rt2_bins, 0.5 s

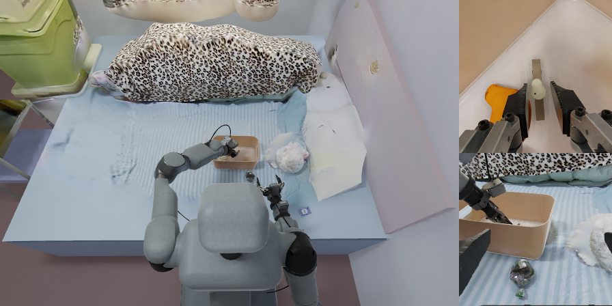R 423 -197 218, 95 17 -26, 17 -99 0, 100. L 682 -46 26, 39 -40 -83, -72 -70 0, 22. Camera -133 11 1383, 51 -1 -86, 0 -100 1

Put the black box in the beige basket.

0 128 128 128 128 128 128 0 129 128 128 128 128 128 197
